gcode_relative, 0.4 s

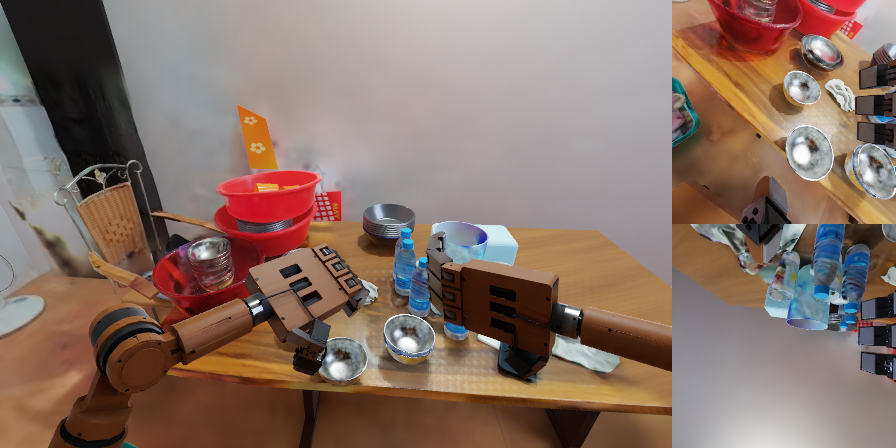R 570 -316 240, 61 -77 -19, -69 -40 -60, 114, tips -129 -30 147, -227 -163 110, -204 -195 108, -177 -221 95. L 511 62 179, 7 38 -92, 100 1 8, 115, tips -132 40 142, -207 171 112, -182 201 111, -154 226 99. Base. Camera 76 -1 642, 89 2 -45, 1 -100 -2

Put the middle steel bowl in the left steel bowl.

T2 G91 G1 X0.0 Y0.0 Z0.0 A0.0 B0.0 C0.0 S114.2
M100 (base) 19.4 -3.0 0.3
